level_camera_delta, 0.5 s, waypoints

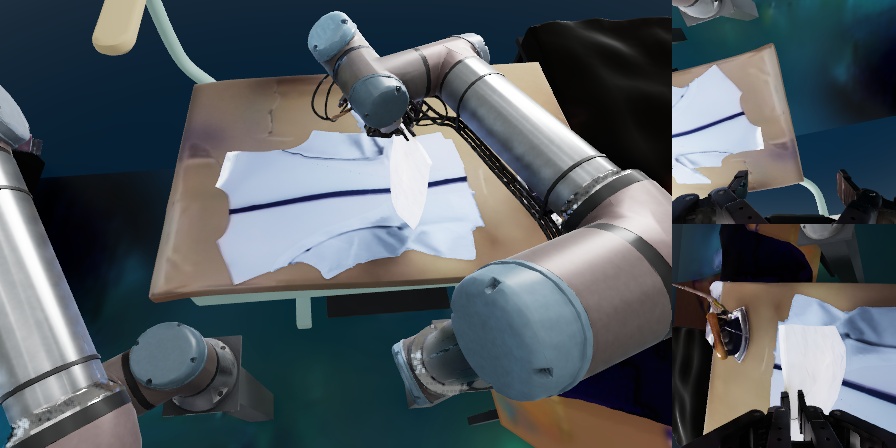R 143 658 598, 51 85 13, -82 53 -22, 9. L -525 495 434, 9 87 49, -98 0 19, 88. Camera 958, -1 87 49, 100 1 0

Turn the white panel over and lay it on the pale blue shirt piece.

R309575522503500489491 L500500500
